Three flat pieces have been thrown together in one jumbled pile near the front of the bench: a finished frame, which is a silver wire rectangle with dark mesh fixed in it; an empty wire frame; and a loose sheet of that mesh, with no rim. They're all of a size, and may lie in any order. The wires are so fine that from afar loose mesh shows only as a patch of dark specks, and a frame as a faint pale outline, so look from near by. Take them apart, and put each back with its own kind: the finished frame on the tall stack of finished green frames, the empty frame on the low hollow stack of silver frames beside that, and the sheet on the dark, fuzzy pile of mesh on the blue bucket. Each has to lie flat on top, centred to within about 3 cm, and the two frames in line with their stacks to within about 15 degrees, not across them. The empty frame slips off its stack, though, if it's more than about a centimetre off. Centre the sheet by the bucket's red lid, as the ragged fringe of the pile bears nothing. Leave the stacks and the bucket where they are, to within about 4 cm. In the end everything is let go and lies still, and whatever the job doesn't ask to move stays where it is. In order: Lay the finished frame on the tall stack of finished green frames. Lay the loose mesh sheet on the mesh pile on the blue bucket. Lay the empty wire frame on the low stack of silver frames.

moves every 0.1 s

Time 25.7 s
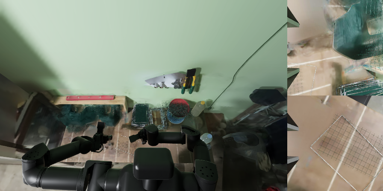C560 R491817319483598492459501591045e573734297 L423793324506591542599500485070e374682260

R490506501502491496500
R491506501502492497500
R493507501502493497500
R493506501502494498500
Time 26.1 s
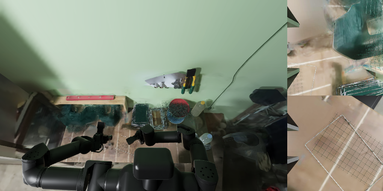C560 R488820319488599492450500586045e567733299 L423793324506591542599500485070e374682260

R493505501502494498500
R494504501502495498500
R495504501501495498500
R496503501501496499500
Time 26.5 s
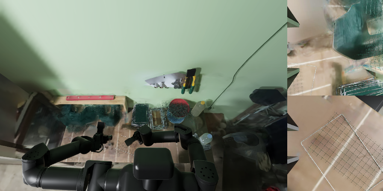C560 R485822320491599493444500583045e563732300 L423793324506591542599500485070e374682260

R497503502501497499500
R496503500501497499500e495505496
R497503500501496499500e495505495
R496504497500497499500
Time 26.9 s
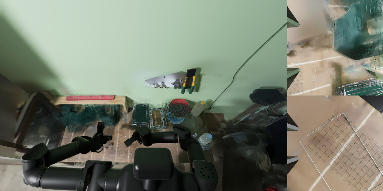C560 R484823320492600494440500580045e561733299 L423793324506591542599500485070e374682260

R496503500501497499500
R496503499501497499500
R497503500501497499500
R497503501501497499500
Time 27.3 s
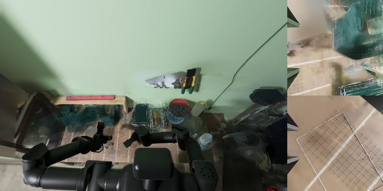C560 R483824320494600495437500578045e559733299 L423793324506591542599500485070e374682260

R497502501501497499500
R497502501501497499500e496505495
R497503500501497499500e496506494
R496504497500497499500
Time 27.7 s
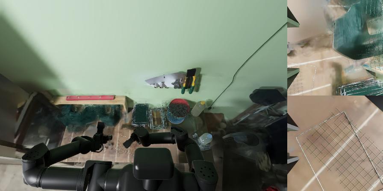C560 R482825320495600496434500575045e557734298 L423793324506591542599500485070e374682260

R497502499
hold
hold
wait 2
R499509499
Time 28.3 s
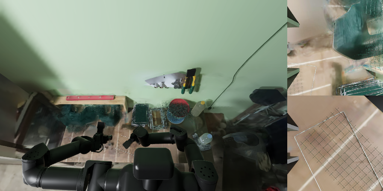C560 R481826320496600496433500574045e556735298 L423793324506591542599500485070e374682260

R499519498
R500519497
R501514498
R499508497
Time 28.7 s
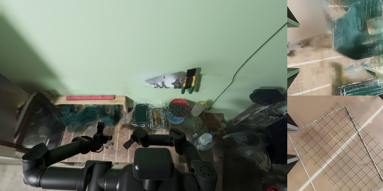C560 R482832320496600497432500573045e554738294 L423793324506591542599500485070e374682260

R499506497
R499504497
R500503498e500501499
R499501499500500500460
